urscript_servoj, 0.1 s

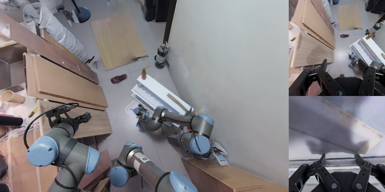R joints -44 -226 -21 -33 66 -68, 524 -69 7, 19 -39 -90, 90 44 0, 88. L joints -45 -54 -110 -84 71 41, 376 335 1185, 48 2 -88, 0 -100 -2, 87. Camera 188 39 1847, 26 -9 -96, -33 -94 0
servoj([-0.7597, -3.9486, -0.3581, -0.5764, 1.1548, -1.1952]) # right
rq_move(0) # right
servoj([-0.7906, -0.9446, -1.9193, -1.4655, 1.2421, 0.7124]) # left
rq_move(1) # left

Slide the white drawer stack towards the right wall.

servoj([-0.7703, -3.9456, -0.3680, -0.5680, 1.1524, -1.2010]) # right
rq_move(1) # right
